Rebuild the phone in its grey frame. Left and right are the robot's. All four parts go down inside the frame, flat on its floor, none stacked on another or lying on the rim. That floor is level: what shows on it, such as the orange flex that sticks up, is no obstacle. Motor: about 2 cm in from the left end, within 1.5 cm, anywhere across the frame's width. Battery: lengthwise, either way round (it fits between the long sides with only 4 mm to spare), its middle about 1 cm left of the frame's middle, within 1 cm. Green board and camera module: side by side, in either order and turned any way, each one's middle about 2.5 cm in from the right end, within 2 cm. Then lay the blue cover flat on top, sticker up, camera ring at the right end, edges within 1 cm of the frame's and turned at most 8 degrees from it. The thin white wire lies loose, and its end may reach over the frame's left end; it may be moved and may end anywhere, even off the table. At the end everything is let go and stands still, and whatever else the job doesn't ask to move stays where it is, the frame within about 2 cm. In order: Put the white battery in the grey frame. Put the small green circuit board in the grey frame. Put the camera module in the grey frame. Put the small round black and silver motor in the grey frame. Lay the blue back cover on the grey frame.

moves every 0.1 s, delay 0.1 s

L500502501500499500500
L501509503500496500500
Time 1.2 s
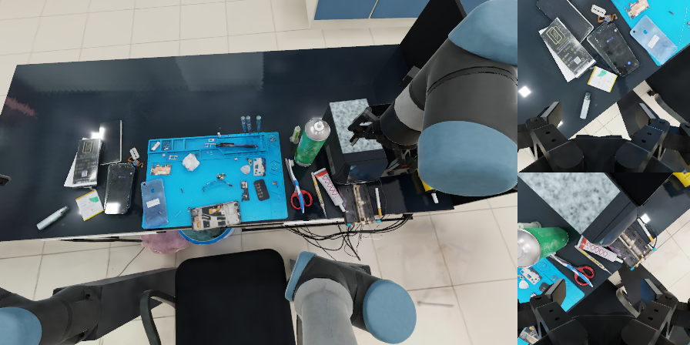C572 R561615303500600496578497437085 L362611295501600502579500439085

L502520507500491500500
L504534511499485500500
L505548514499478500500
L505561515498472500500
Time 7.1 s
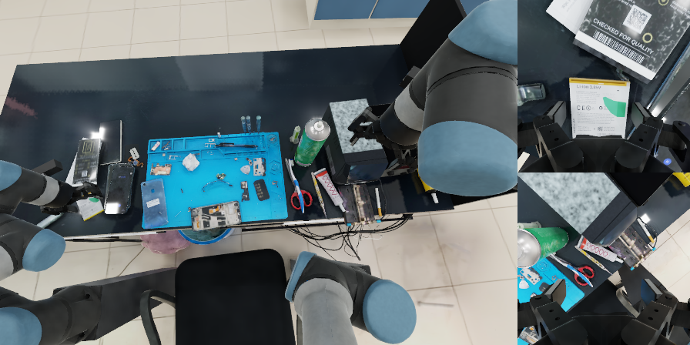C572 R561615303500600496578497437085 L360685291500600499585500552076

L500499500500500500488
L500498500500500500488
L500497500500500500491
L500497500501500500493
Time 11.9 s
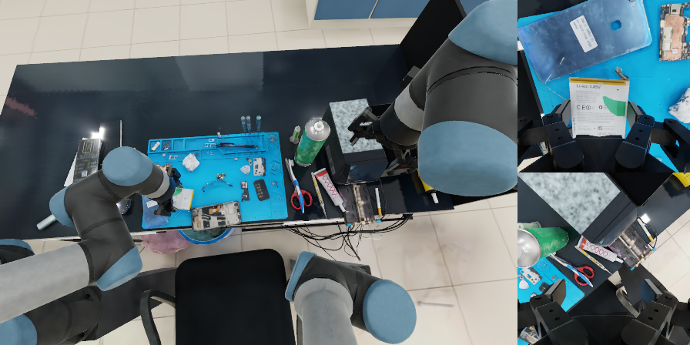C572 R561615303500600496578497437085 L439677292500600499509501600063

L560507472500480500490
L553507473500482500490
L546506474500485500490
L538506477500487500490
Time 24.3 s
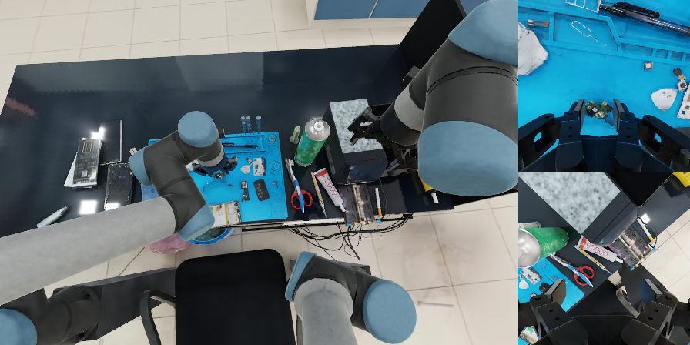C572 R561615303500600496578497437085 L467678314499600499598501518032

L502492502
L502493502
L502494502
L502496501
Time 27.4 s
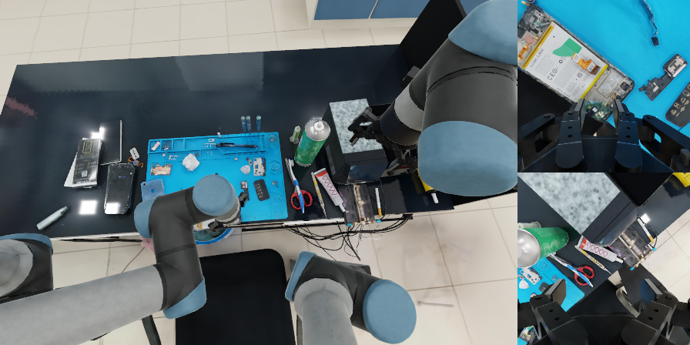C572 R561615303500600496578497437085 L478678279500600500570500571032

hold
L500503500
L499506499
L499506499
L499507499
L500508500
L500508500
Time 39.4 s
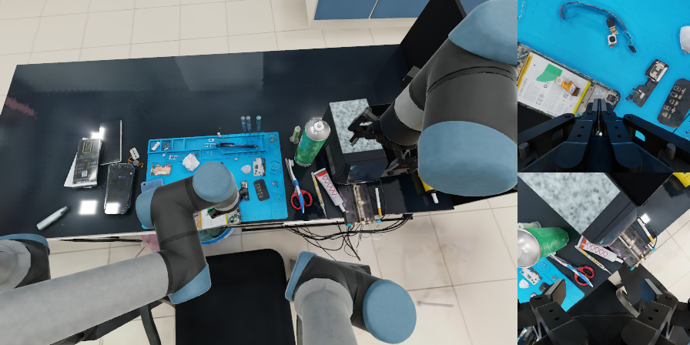C572 R561615303500600496578497437085 L478678286500600500581500558001

hold
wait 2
L496500505500500500538
L492500510500500500538
L490500511500500500538
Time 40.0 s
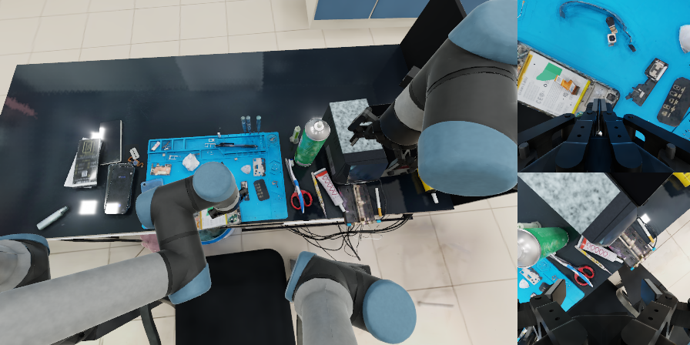C572 R561615303500600496578497437085 L478677286500600500581500558001

L487500514500500500538
L485500516500500500528
L483500517500500501514
L482500517
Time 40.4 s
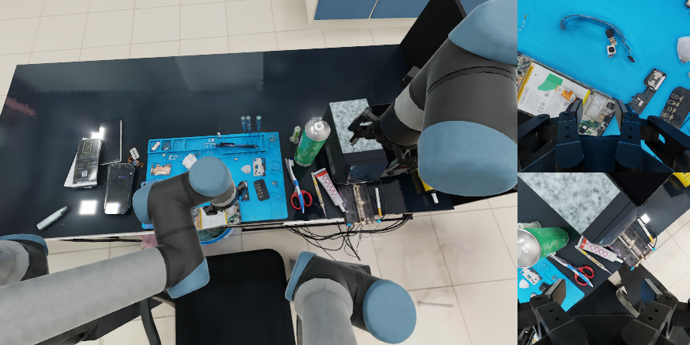C572 R561615303500600496578497437085 L475677289500600500581500558039

L483501516
L484501515
L485501514
L485501513
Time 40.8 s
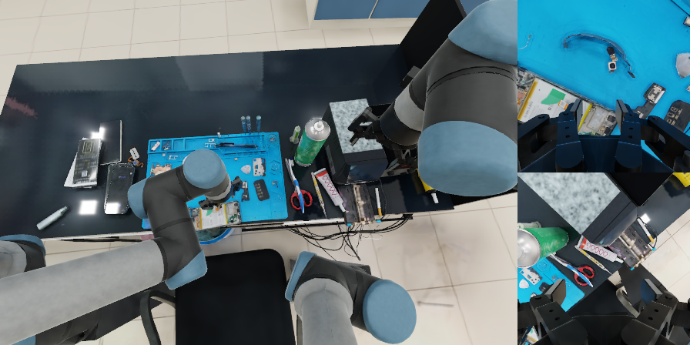C572 R561615303500600496578497437085 L472677293500600500582500558040

L486500512
L487500511
L488500510
L489501509
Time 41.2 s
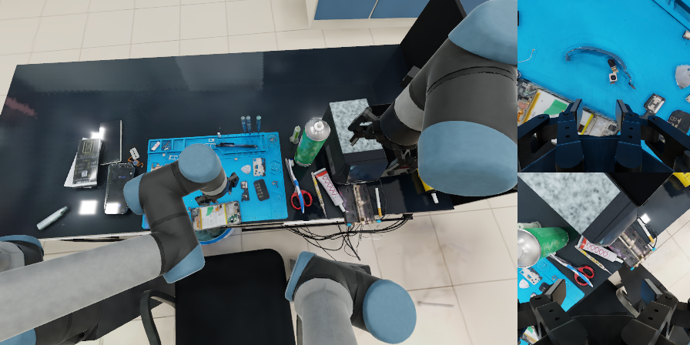C572 R561615303500600496578497437085 L470677296500600500582500558040

L490501508
L490501507
L491501506
L492501506
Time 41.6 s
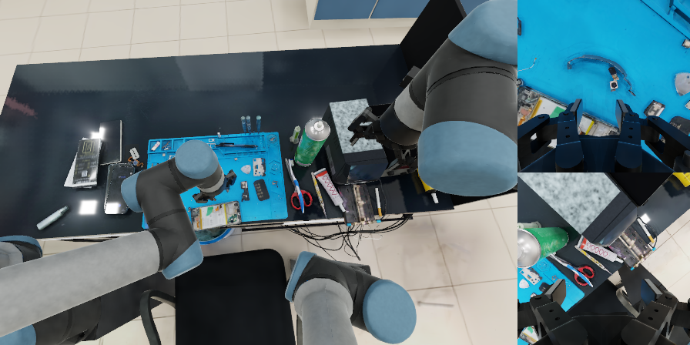C572 R561615303500600496578497437085 L468677297500600500582500558040

L492501506
L493501505
L493501505
L494500505
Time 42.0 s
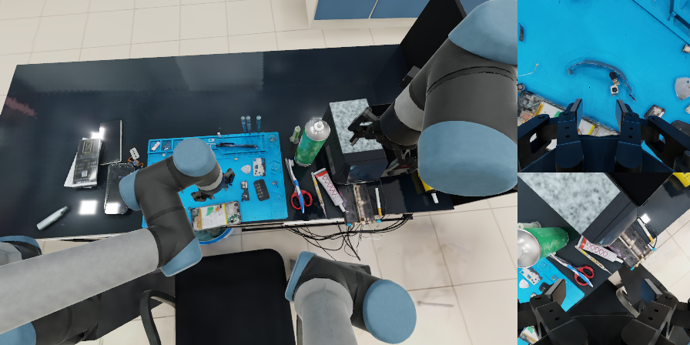C572 R561615303500600496578497437085 L467677298500600500582500558040

L494500504
L494500504
L494500504
L494501504
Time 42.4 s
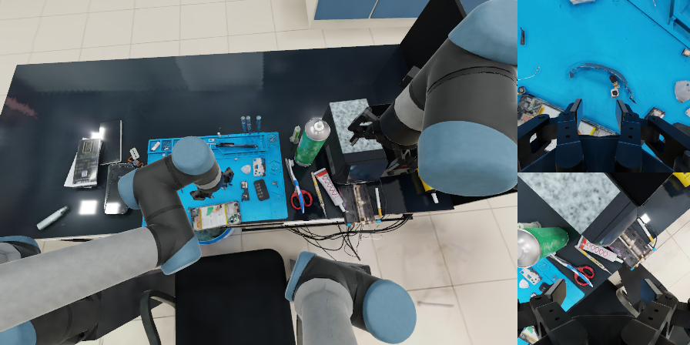C572 R561615303500600496578497437085 L466677299500600500582500558040

L494501504
L494501504
L494501504
L494501504
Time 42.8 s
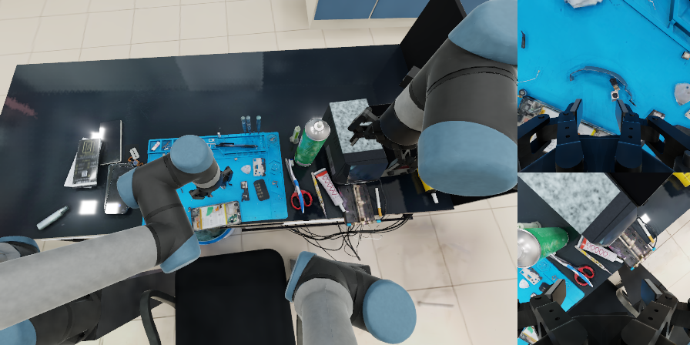C572 R561615303500600496578497437085 L466677300500600500582500558040

L494501504
L495501503
L495501503
L496501502
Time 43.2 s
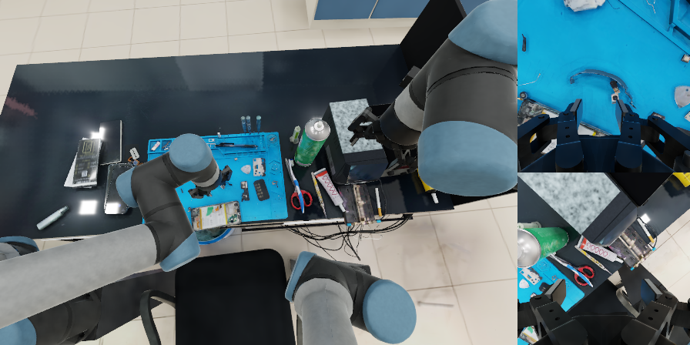C572 R561615303500600496578497437085 L465677300500600500582500558040

L496501502
L497501501
L498500501
hold
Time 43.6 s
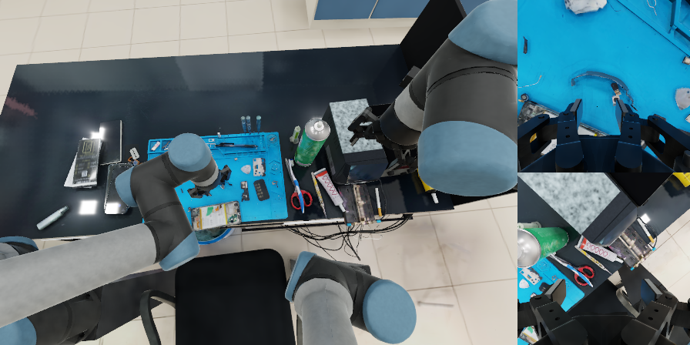C572 R561615303500600496578497437085 L464677301500600499581501558040

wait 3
L500502500
L500504500
L500505500
L500506500
L500507500
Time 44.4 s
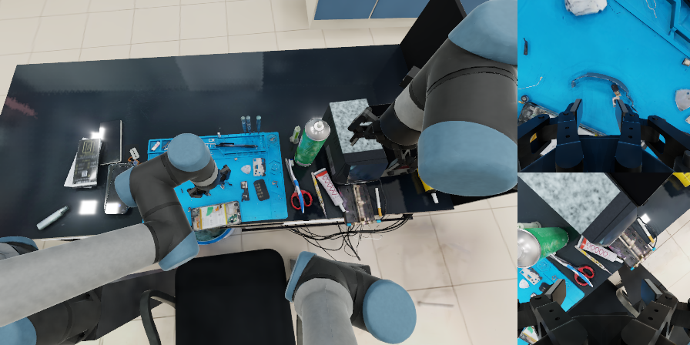C572 R561615303500600496578497437085 L464677301500600500581500558040

L500507500
L500507500
L500507500
L499507500
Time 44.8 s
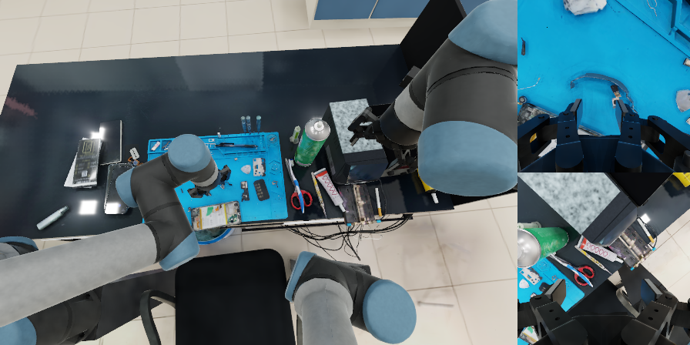C572 R561615303500600496578497437085 L464678301500600500581500558040

L499507499
L499507499
L499508499
L500508499
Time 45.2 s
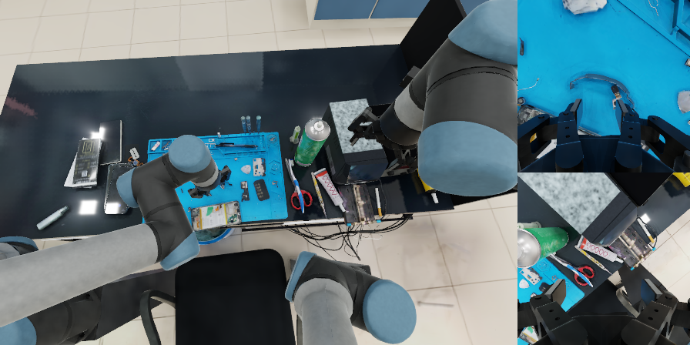C572 R561615303500600496578497437085 L464679301500600500581500558040

L500507500
L500507500
L500507500
L500507499
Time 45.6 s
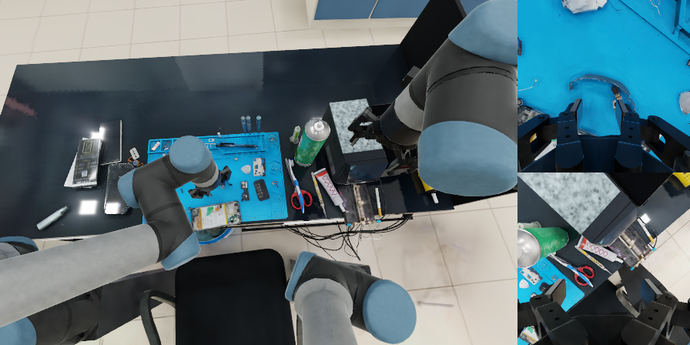C572 R561615303500600496578497437085 L464680301500600500581500558040

L499506499
L499505499
L499504499
L500503499
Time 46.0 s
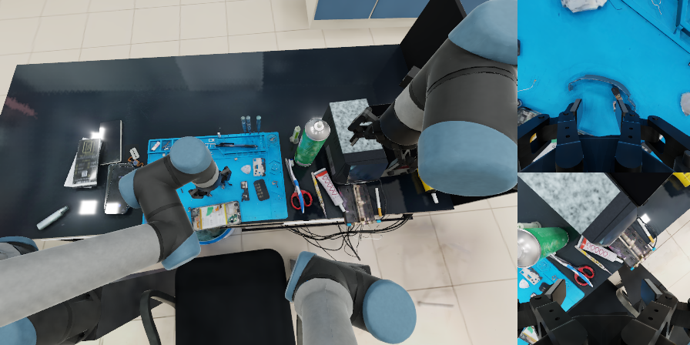C572 R561615303500600496578497437085 L464681301500600500581500558040

L500503499
L500503499
L500502500
hold
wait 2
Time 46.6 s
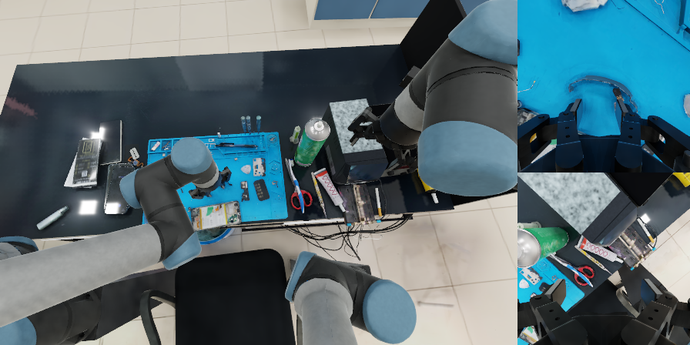C572 R561615303500600496578497437085 L464682301499600500581501558040

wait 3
L501499500
L501500500
hold
L501502500
L500503500
L499503498
L498504496
L497504495
L496505494
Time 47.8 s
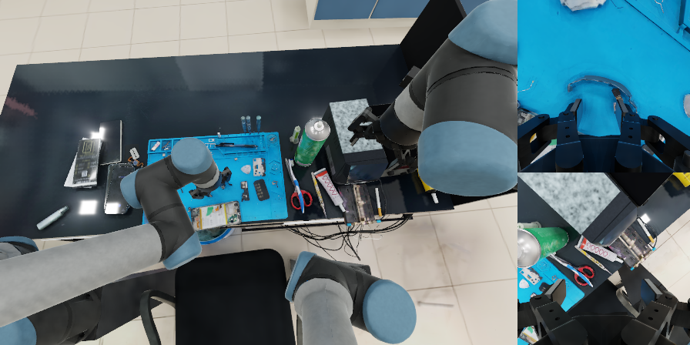C572 R561615303500600496578497437085 L464682301500600500581500558040

L496504494
L495503493
L496502493
L496501494
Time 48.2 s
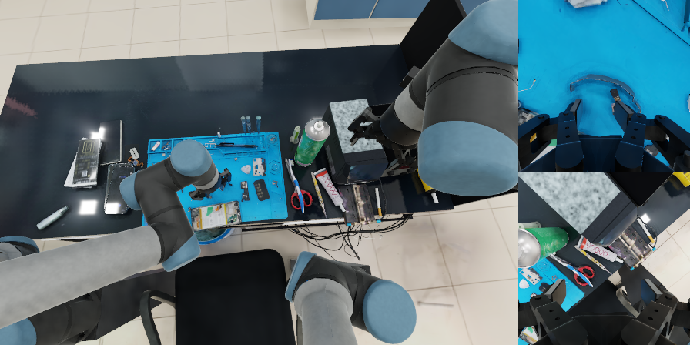C572 R561615303500600496578497437085 L463683300500600500581500558040

L496501494
L496500494
L496500494
L497500494
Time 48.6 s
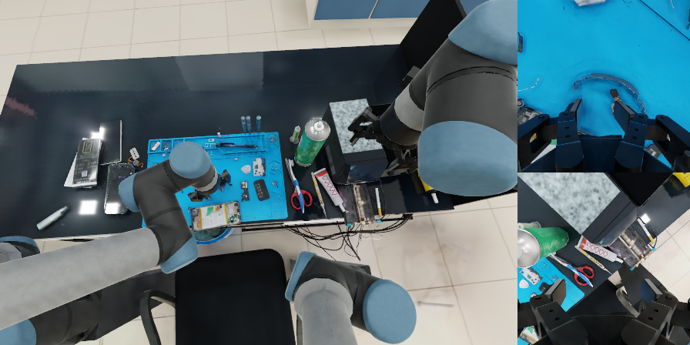C572 R561615303500600496578497437085 L463683299500600500581500558040

L497500495
L497500495
L496501495
L496501494
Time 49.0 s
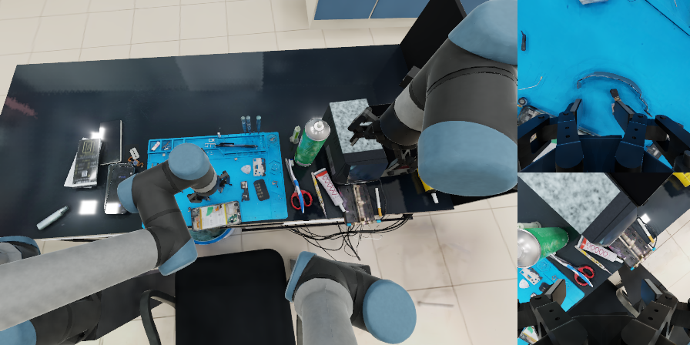C572 R561615303500600496578497437085 L462683298500600500581500558040

L496501494
L497500495
L498500496
L498500497
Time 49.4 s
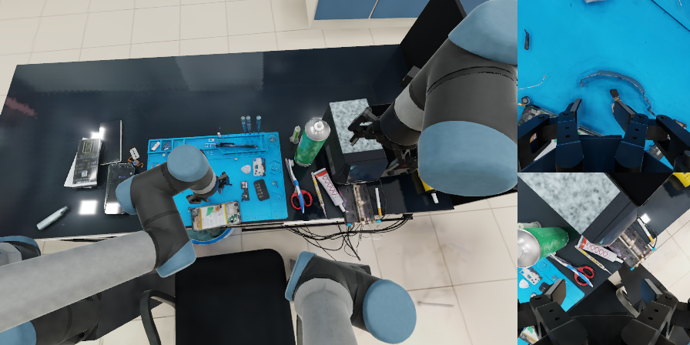C572 R561615303500600496578497437085 L462683297500600500581500558040

L498500498
L500500500
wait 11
L499498500
L499495500
L500491500500500500483
L500486500500500500483
L500487500500500500483
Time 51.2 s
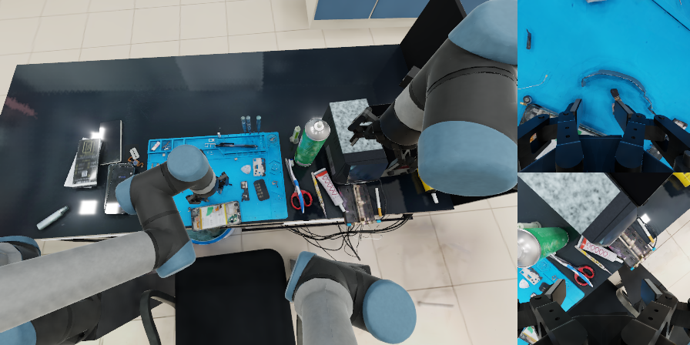C572 R561615303500600496578497437085 L462682297499600500582501558040

L500489500
L501492500500500499493
L501495500
L501496501
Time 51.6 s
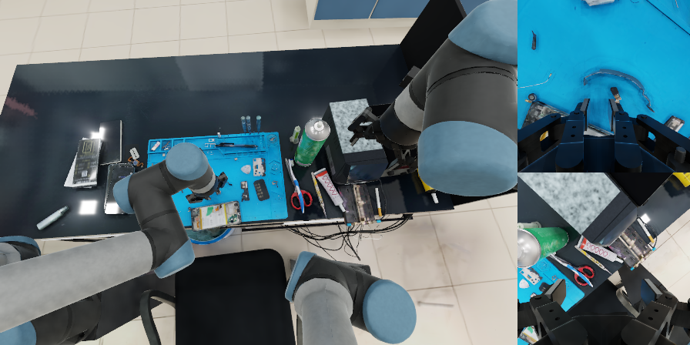C572 R561615303500600496578497437085 L462680297499600499582501558023

L501497501
L501498501
hold
hold
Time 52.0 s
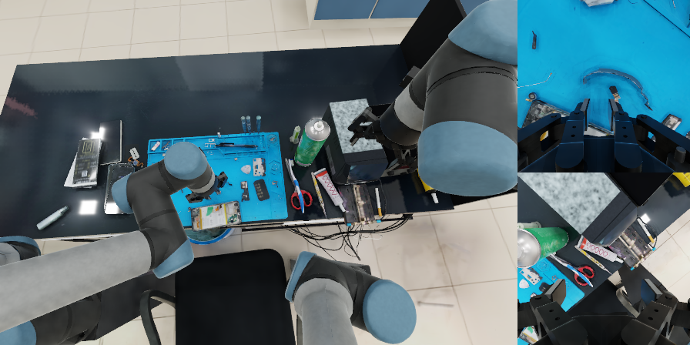C572 R561615303500600496578497437085 L462680297500600499582501558022

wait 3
L504499504500495500500
L512496513500487500500
L516494517500483500500
L514496515500485500500
L509498511500489501500
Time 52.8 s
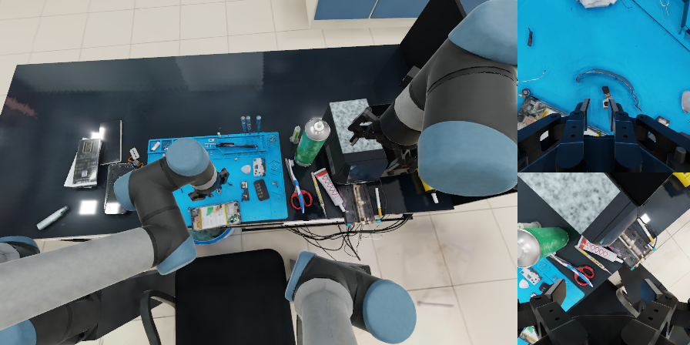C572 R561615303500600496578497437085 L465678300501600500576500565022

L505500506500494501500
L502501503500497501500
L500502501
L499502501
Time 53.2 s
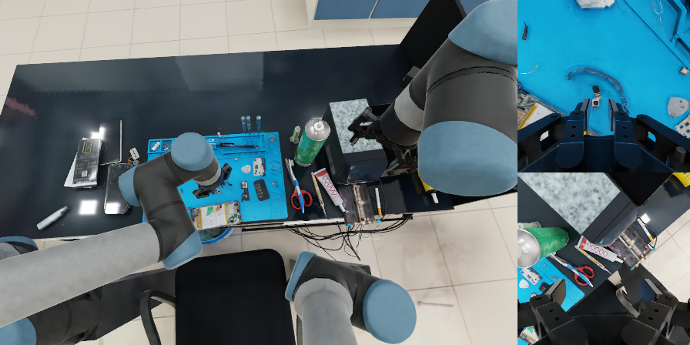C572 R561615303500600496578497437085 L466677302501600500572500569022

L499503501
L499502501
hold
hold
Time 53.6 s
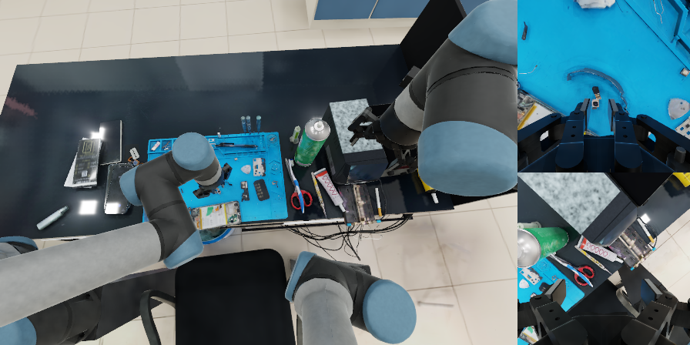C572 R561615303500600496578497437085 L466678302500600500572500569022

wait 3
L498503498
L497507497500502500500
L497507497
L497509497
L498510498
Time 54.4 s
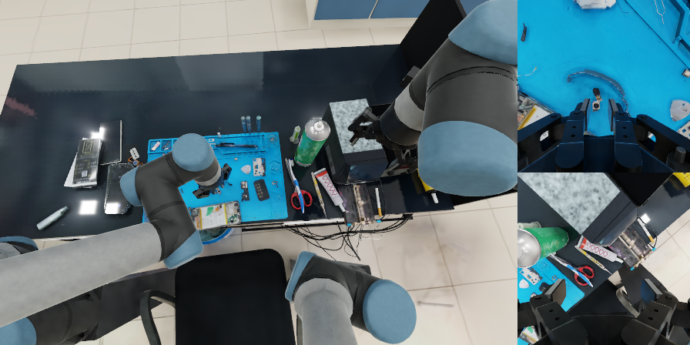C572 R561615303500600496578497437085 L466679302500600500573500569022

L499510498
L499510498
L499509498
L499507498
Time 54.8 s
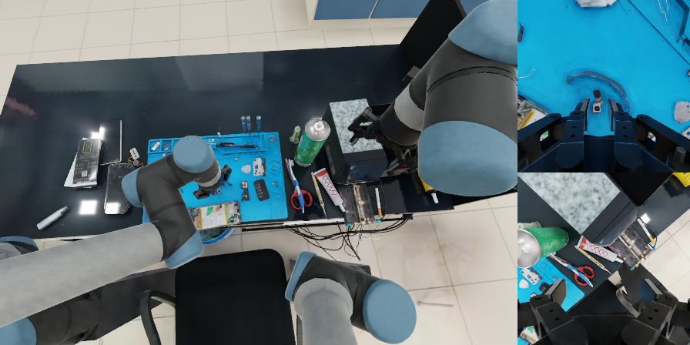C572 R561615303500600496578497437085 L466681302500600500573500568022

L499505498
L499504498
L499503498
L500502498
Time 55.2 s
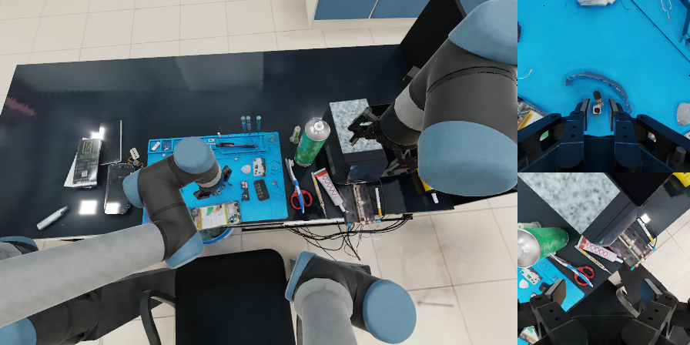C572 R561615303500600496578497437085 L466682302500600500573500568022

L500501499500500500478
L500501499500500500478
L500500499500500500478
hold
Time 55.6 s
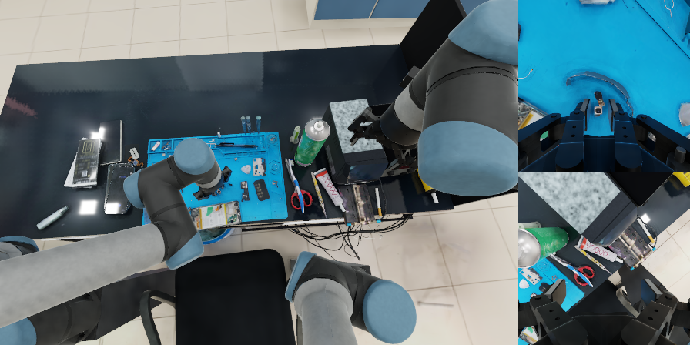C572 R561615303500600496578497437085 L465682301500600500573500568012

L500499500500500500488
L500499500500500500488
L500497500500500500488
L500495500
L500485500
L500475500
L501476501
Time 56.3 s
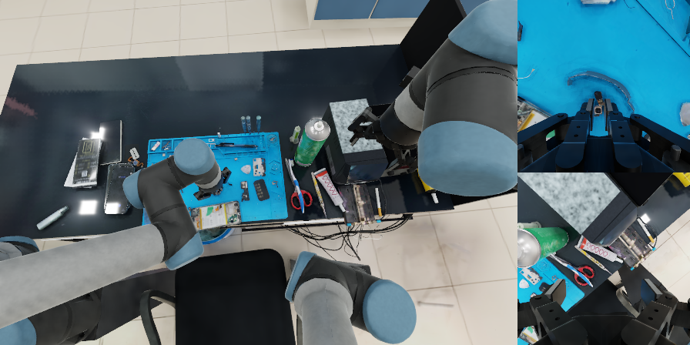C572 R561615303500600496578497437085 L465681301499600500573501568012

L502480501
L502486502
L502490502
L502493502
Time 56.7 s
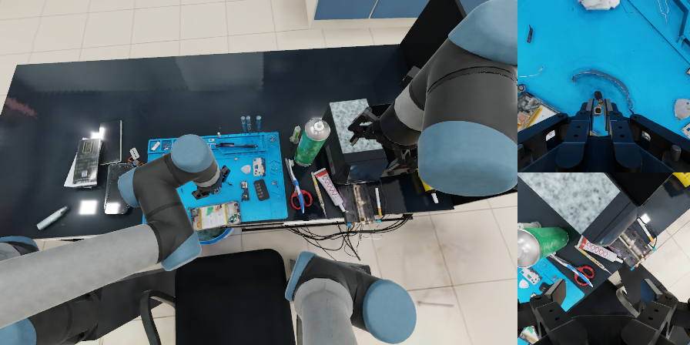C572 R561615303500600496578497437085 L465678301499600500573501568012

L502494502
L502496501
L501498501
hold
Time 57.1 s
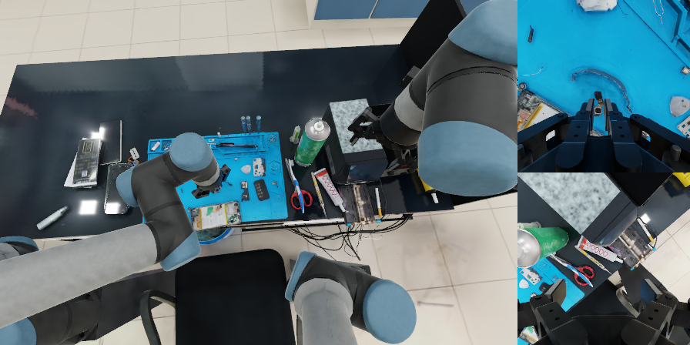C572 R561615303500600496578497437085 L466676301500600500573500568012

hold
hold
hold
hold
hold
hold
L499502500
L499502500
L499502500
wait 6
L514501485
L538504456
L550505441
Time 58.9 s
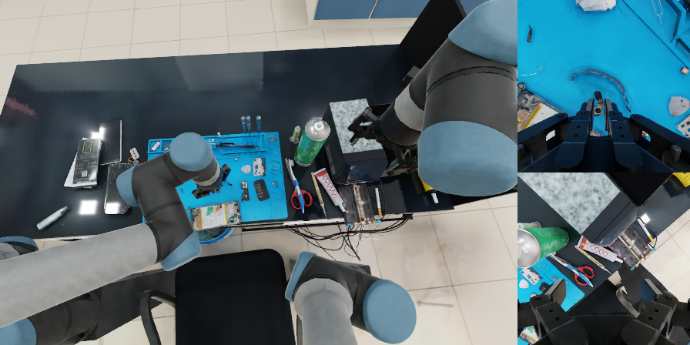C572 R561615303500600496578497437085 L467676300500600500573500568012

L544505447
L531503461
L518502477
L510501488
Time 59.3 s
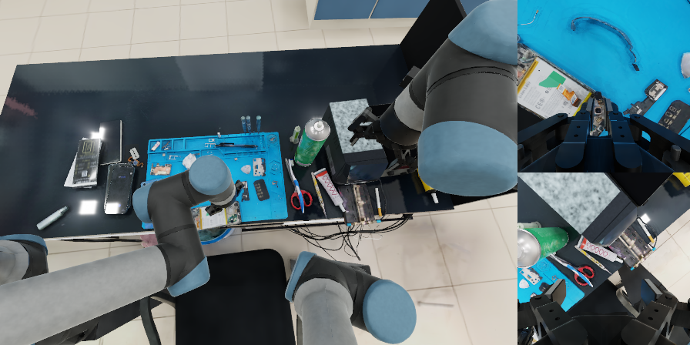C572 R561615303500600496578497437085 L477678288500600500573500568012

L505500494
L503500497
L502500498
hold
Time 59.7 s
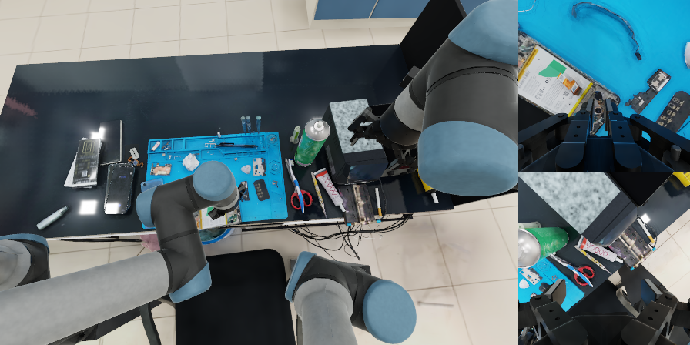C572 R561615303500600496578497437085 L478678286500600500573500568012

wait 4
L500502501
L499505501
L499505501
L499506501
L499507501
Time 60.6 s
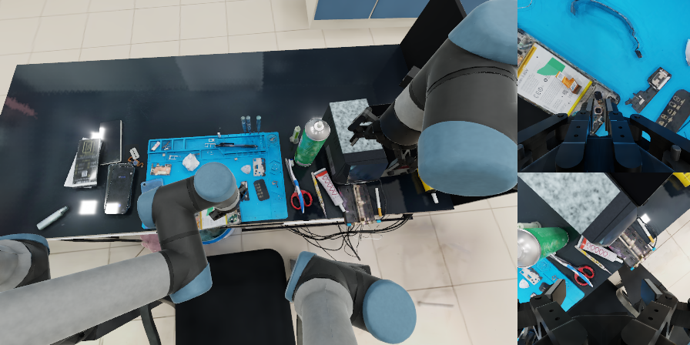C572 R561615303500600496578497437085 L478679286500600500573500568012

L499506501
L499506501
L499504501
L499503501
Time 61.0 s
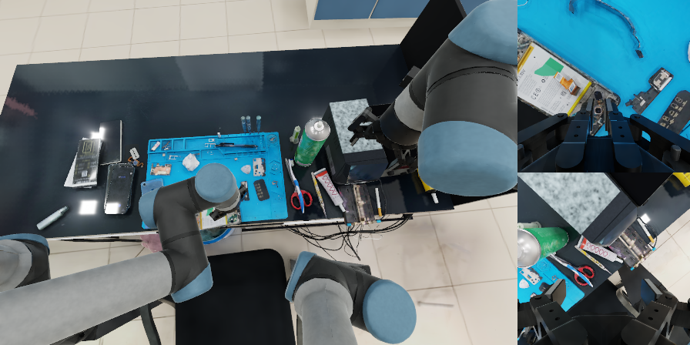C572 R561615303500600496578497437085 L478680286500600500573500568012

L498502501500500500514
L498501501
L498501501500500500512
L499500500500500500512
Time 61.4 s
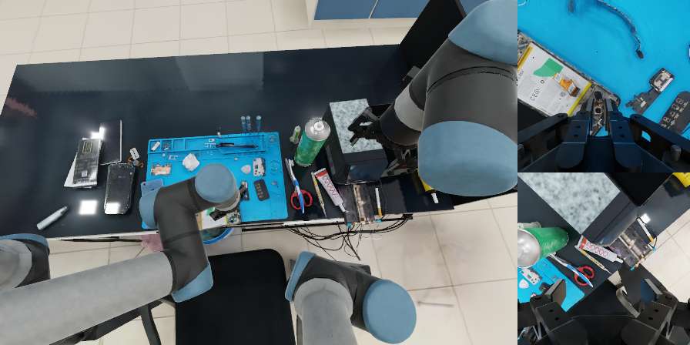C572 R561615303500600496578497437085 L478680286500600500573500568016

L499500500500500500508
L500499500
L500495500500500500509
L501492500500500500510
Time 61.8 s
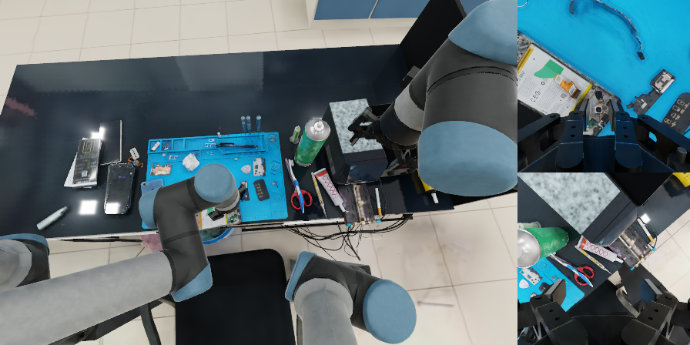C572 R561615303500600496578497437085 L478681286500600500573500568024

L501487500500500500510
L501483500500500500509
L502485500
L502488500
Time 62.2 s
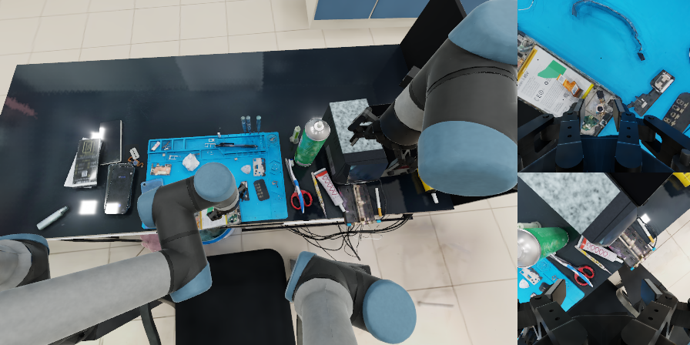C572 R561615303500600496578497437085 L477679286499600500573501568034

L503491500
L503493501
L503494501
L503495501
